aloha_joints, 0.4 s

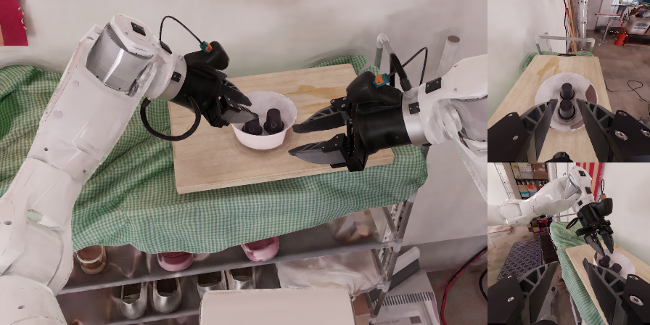R joints -35 -42 62 -102 40 52 64, 443 -64 459, 21 86 -47, 97 -24 0, 45. L joints 11 -64 -36 -60 -23 41 -70, 587 19 387, 22 -74 -64, -96 -28 -1, 40. Camera -159 28 1083, 67 0 -74, -1 -100 -1
[0.196, -1.110, -0.636, -1.055, -0.394, 0.721, -1.221, 0.46, -0.603, -0.727, 1.089, -1.781, 0.692, 0.910, 1.123, 0.52]

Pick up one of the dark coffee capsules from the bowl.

[0.101, -1.176, -0.527, -0.900, -0.430, 0.653, -1.259, 0.45, -0.495, -0.708, 0.978, -1.738, 0.737, 0.885, 1.137, 0.50]
